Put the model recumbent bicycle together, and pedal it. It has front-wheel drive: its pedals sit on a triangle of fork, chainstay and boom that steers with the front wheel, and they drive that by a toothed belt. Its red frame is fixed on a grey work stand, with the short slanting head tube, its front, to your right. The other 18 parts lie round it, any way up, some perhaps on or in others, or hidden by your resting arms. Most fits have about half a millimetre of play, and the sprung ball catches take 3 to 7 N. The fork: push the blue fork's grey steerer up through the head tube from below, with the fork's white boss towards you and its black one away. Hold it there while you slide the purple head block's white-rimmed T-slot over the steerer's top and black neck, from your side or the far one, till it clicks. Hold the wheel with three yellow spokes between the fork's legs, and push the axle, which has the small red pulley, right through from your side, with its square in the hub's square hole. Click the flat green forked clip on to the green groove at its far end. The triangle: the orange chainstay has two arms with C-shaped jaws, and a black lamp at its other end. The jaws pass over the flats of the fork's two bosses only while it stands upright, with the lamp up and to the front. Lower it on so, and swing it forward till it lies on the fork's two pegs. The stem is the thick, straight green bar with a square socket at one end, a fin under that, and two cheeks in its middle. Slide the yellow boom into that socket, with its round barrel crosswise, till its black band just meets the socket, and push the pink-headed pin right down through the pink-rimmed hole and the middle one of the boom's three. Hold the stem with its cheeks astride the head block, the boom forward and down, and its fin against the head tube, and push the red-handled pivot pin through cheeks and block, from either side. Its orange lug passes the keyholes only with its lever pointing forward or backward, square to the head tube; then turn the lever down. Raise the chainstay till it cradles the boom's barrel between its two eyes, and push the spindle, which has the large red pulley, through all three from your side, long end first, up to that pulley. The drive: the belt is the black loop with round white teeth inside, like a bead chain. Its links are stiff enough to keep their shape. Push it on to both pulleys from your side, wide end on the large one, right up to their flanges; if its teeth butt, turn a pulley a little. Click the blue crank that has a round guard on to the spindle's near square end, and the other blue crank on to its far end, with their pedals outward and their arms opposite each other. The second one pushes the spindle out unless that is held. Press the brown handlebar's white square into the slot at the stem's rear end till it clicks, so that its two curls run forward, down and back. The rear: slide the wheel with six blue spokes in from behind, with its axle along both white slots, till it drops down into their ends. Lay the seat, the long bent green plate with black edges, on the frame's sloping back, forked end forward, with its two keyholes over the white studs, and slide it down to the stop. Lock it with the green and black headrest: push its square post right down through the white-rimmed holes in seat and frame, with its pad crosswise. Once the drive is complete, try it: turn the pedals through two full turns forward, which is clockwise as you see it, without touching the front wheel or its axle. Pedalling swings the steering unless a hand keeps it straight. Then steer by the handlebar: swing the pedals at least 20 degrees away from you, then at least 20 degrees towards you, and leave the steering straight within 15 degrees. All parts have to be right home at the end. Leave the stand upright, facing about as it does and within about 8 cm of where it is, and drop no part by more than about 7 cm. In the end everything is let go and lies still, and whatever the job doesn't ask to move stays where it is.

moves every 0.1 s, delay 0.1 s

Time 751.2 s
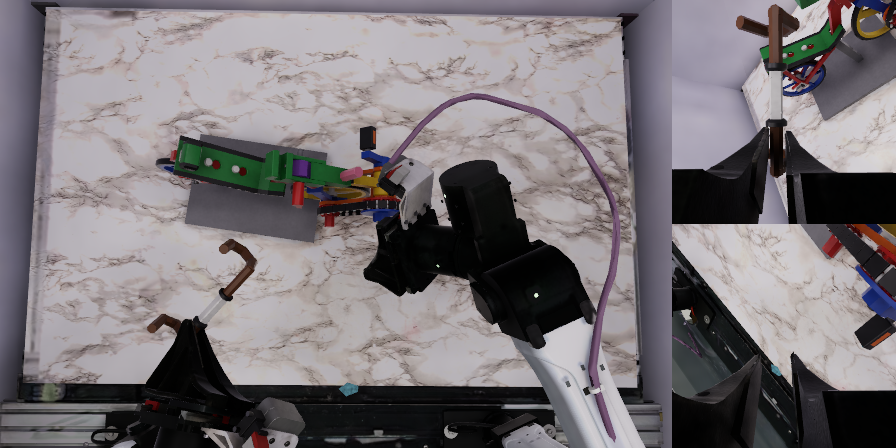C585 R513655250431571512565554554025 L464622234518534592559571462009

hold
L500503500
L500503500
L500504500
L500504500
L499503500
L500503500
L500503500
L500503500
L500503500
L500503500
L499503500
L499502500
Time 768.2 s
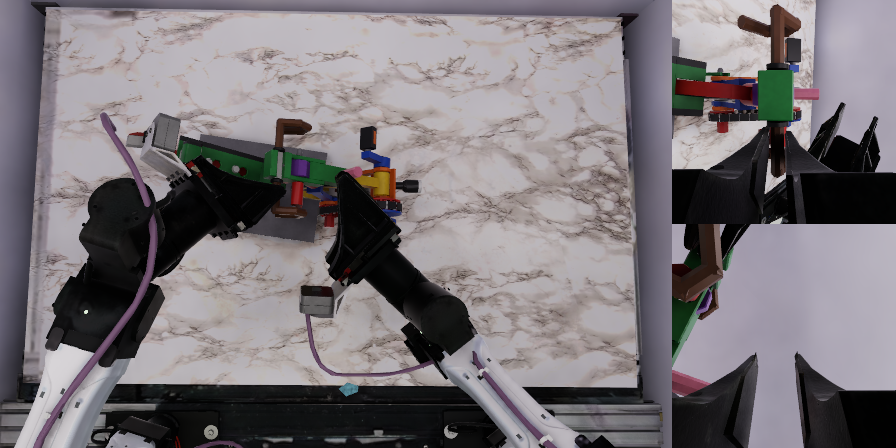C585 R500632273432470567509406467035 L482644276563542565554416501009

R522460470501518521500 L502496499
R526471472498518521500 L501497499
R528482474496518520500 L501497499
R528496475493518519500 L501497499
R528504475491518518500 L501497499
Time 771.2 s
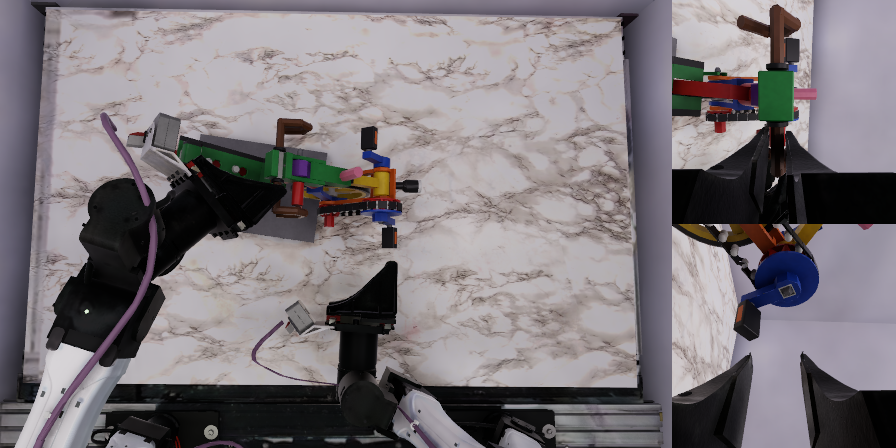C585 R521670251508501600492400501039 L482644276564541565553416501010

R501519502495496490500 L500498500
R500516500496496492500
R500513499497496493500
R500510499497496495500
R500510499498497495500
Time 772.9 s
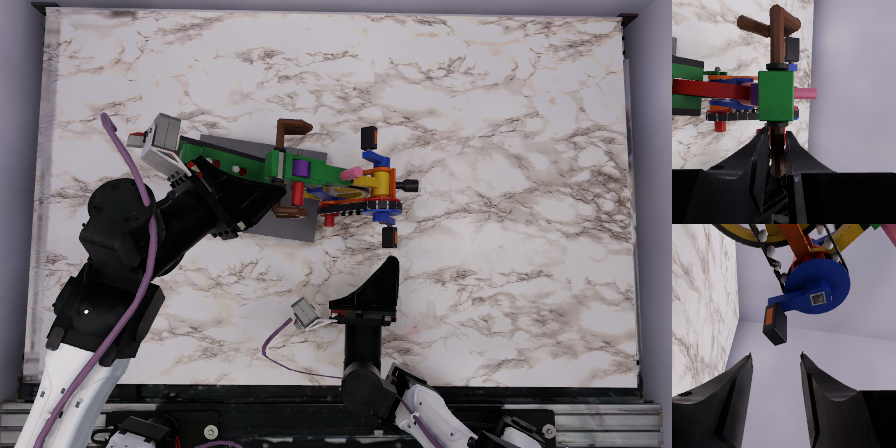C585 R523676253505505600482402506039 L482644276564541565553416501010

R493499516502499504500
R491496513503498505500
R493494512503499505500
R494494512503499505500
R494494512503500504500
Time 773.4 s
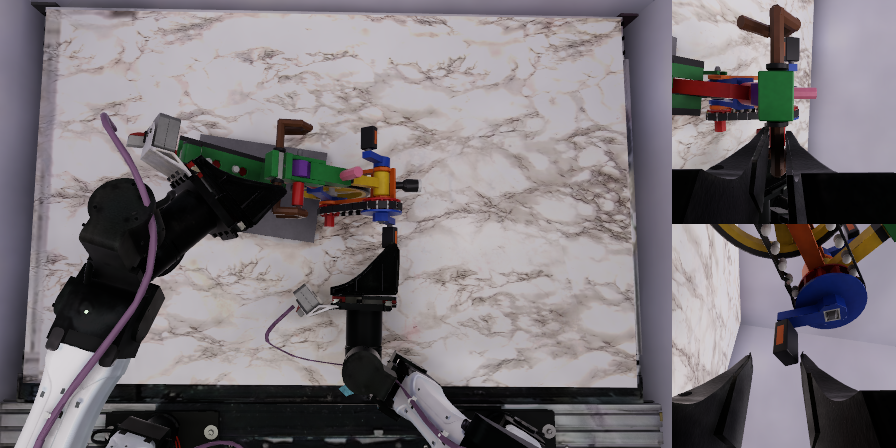C585 R522678258505505600483402506039 L482644276564541565554416501010

R494494512503500504500
R494494509503500504500
R494494507503499504500
R495493505503499504461
R495493504502500504461
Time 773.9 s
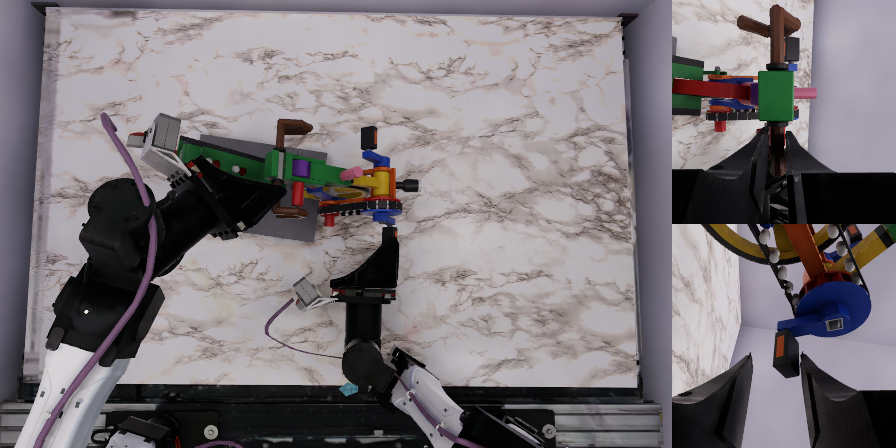C585 R522678260504505600483402506027 L482644276564541565553416501010

R496494503502500503473
R497498502501500502488
R497498502501500502488
R498498502501501502488
R498498502
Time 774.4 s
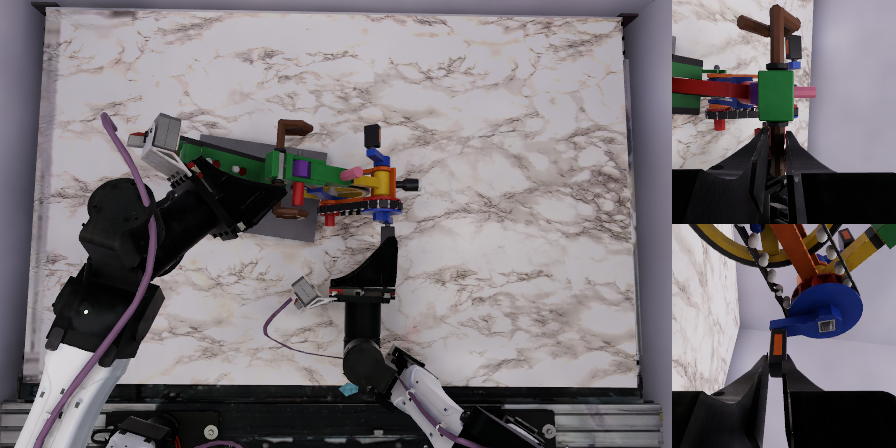C585 R522677260504504600484401504012 L482644276564541565553415501010

R498498502
R498499501
R497499501
R497499501
R497499501
R497499501
R497499501
R491501499500499500490
R486504498
R481503498
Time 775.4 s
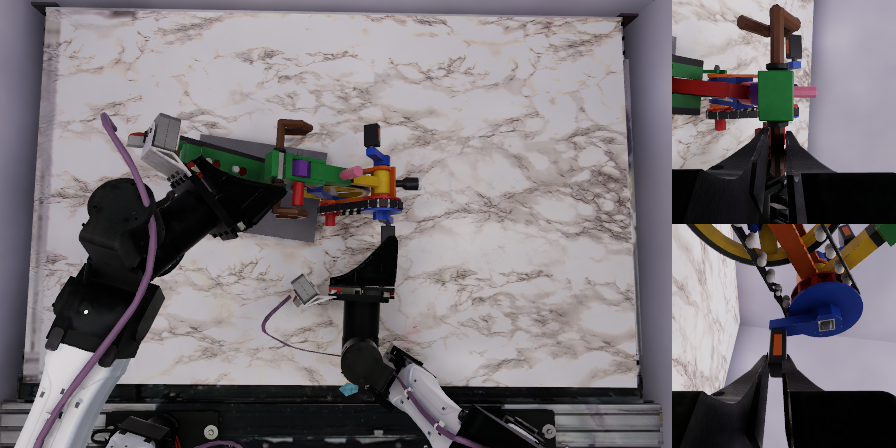C585 R522677260506503600485401504012 L482644276564541565553415501010

R477502499
R475499499500497499490
R473497499500496499490
R472494500500495500490
R471490500500494500490
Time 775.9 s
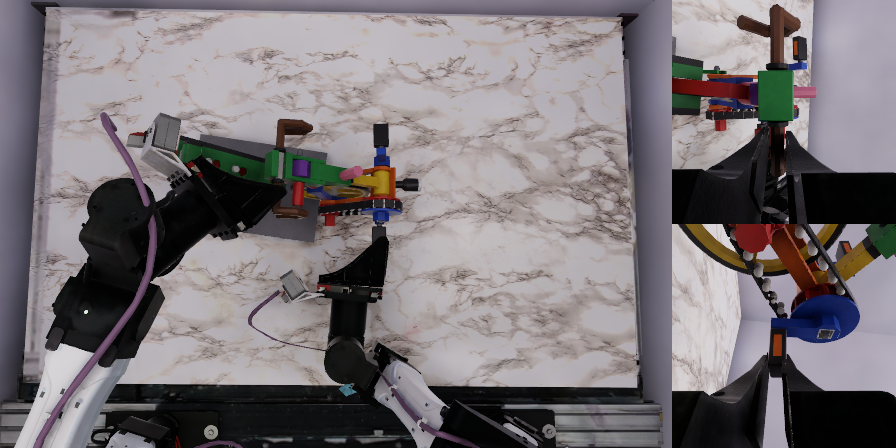C585 R517677260511503599485401504012 L482644276564541565553415501010

R472486500500494500490
R474484500500494501490
R477481499501495501490
R480479499501495502490
R482475500501495502490
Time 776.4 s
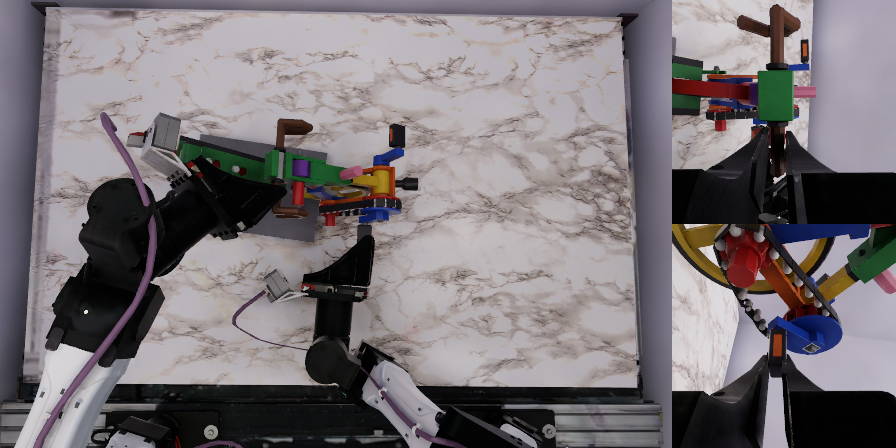C585 R512675261511504599484401505012 L482644276564541565553415501010

R484472500501495502490
R486468500502494503490
R488463501502494504490
R492461501503495505490
R495458500503496506490
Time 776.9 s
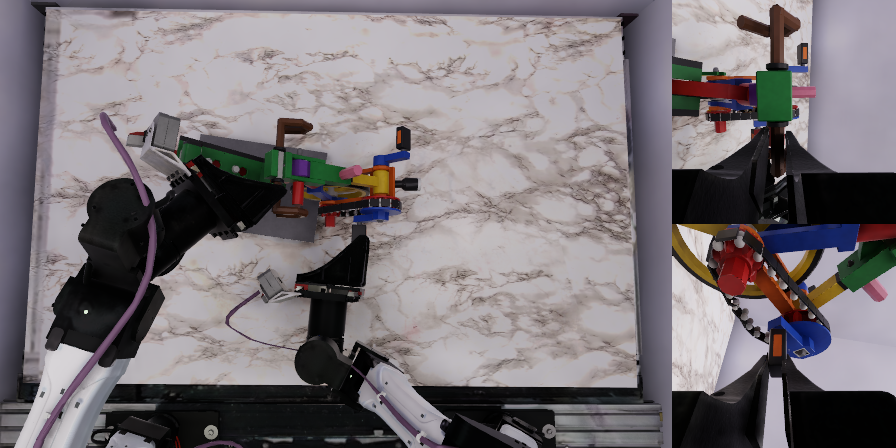C585 R510672261510506599480402508012 L482644276564541565553415501010

R500458500504497507490
R505459499504498507490
R510461499504499507490
R514464498503500506490
R516470498503501504490
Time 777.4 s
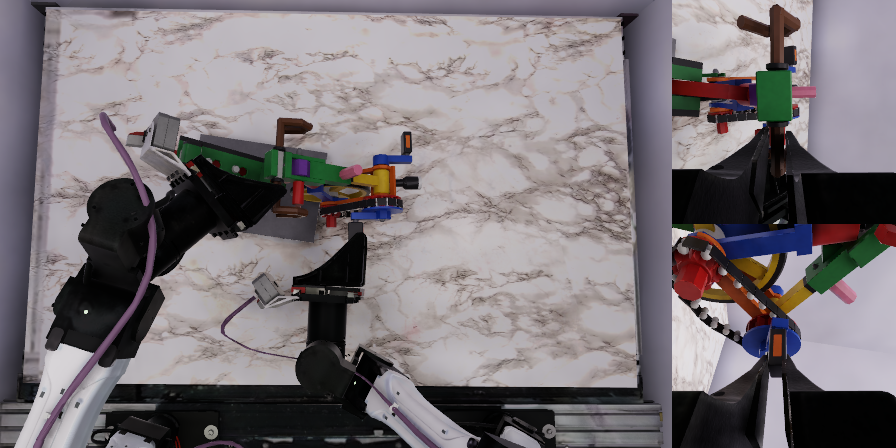C585 R509664261506505600483402506012 L482644276564541565553415501010

R517477498502501502490
R516483497
R514487497
R512489497
R511490497
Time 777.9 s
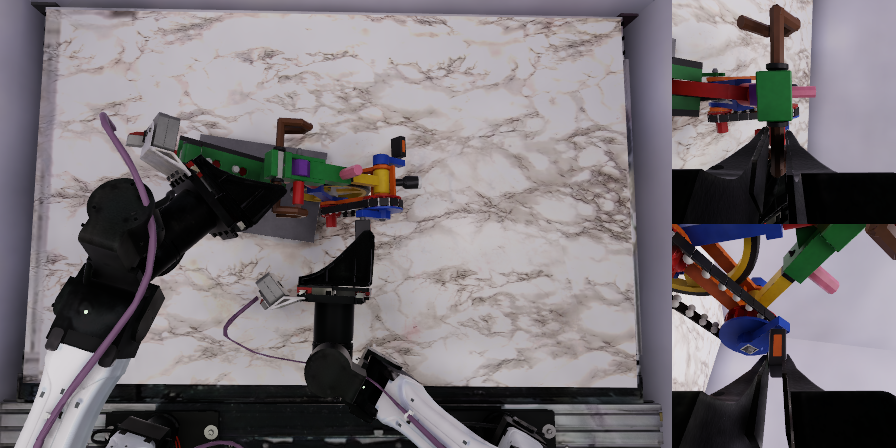C585 R511660261505504600484401505013 L482644276564541565553415501010

R511490497
R511491497
R511491497
R510491497
R508493497
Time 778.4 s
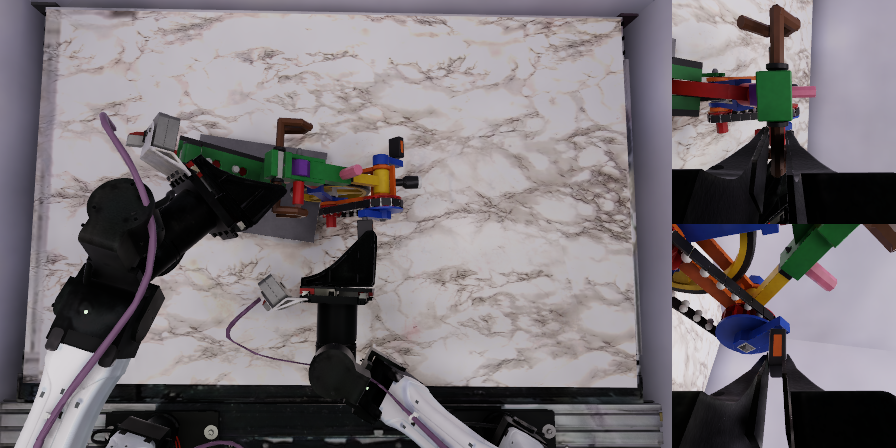C585 R512659261504504600485401505013 L482644276564541565553415501010

R506496497
R504497498
R503498498
R502498498
R502499498
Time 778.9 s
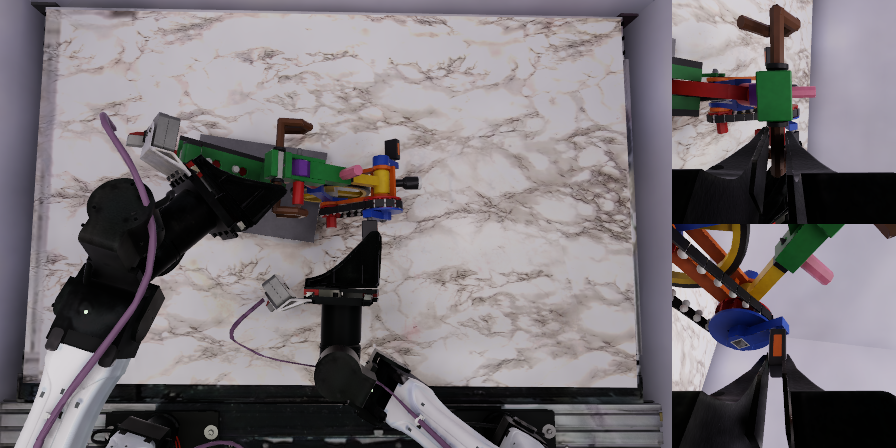C585 R513658261505504600484401504013 L482644276564541565553415501010

R501499499
hold
hold
R498501501
R497501501
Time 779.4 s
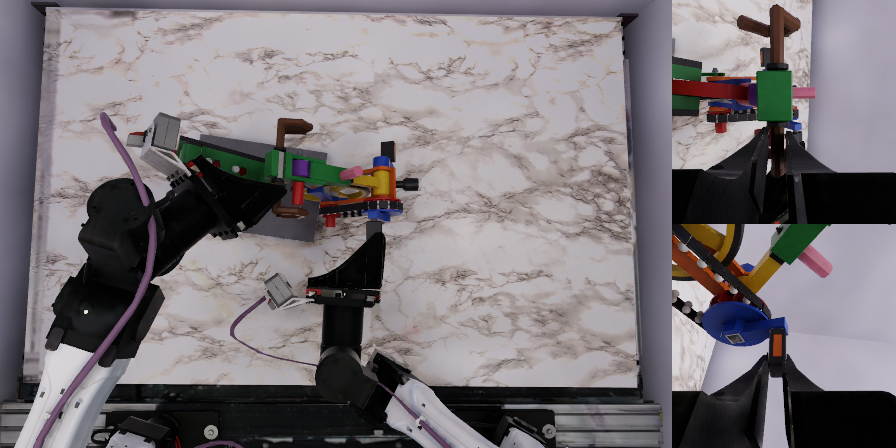C585 R515658261508503600485401504013 L482644276564541565553415501010

R497501501
R497501501
R497501501
R498501501
R497501501
R498501501
R497501501
R504499501
R511498501500500500490
R517499500
R521499500
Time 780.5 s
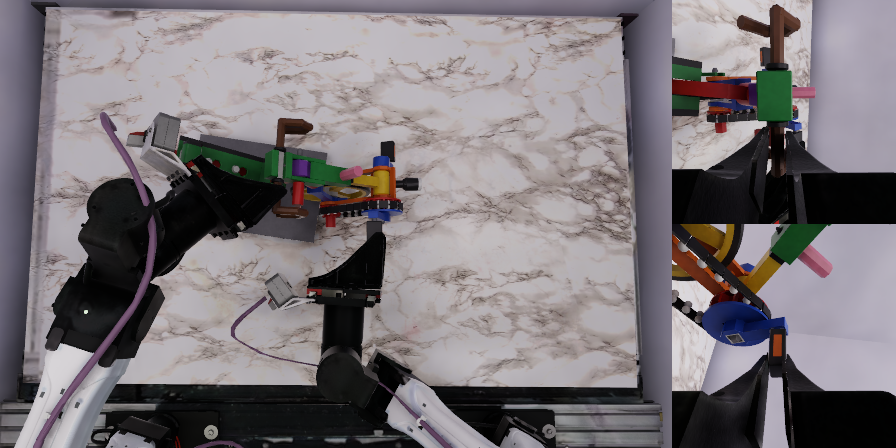C585 R515658261507503600485401504013 L482644276564541565553415501010

R524502499
R524506499
R522510499
R521514499498501498490
R520517499498501497490
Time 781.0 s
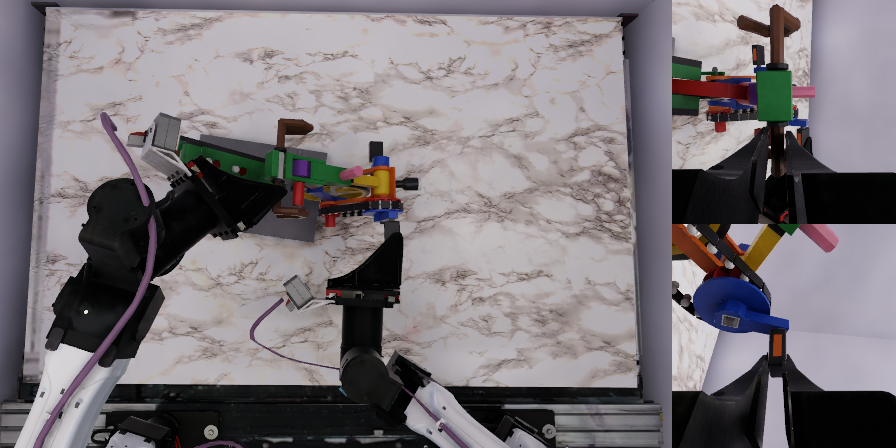C585 R522658261506502600487401503013 L482644276564541565553415501010

R518521499497501496490
R513523499497500497490
R510525499497499497490
R506527499498499497490
R504531499497499497490
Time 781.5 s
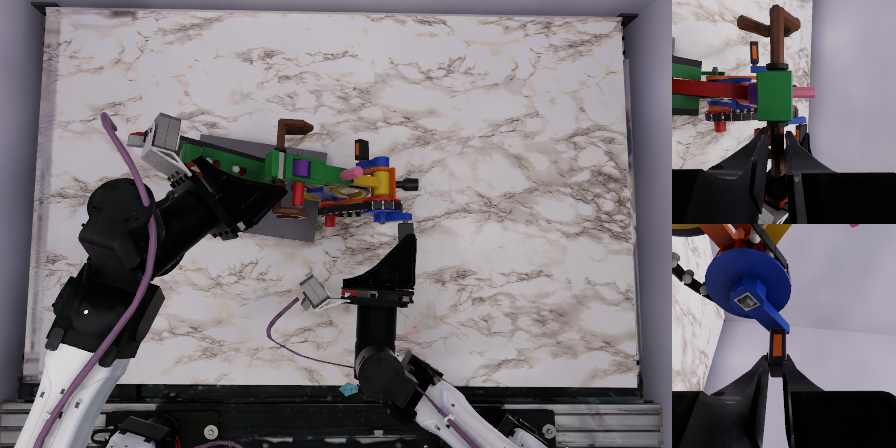C585 R527661260506501600488401502013 L482644276564541565553415501010

R501535499497500496490
R498537499495499494490
R494539500495498493490
R490540500494498492490
R485538500494497492490
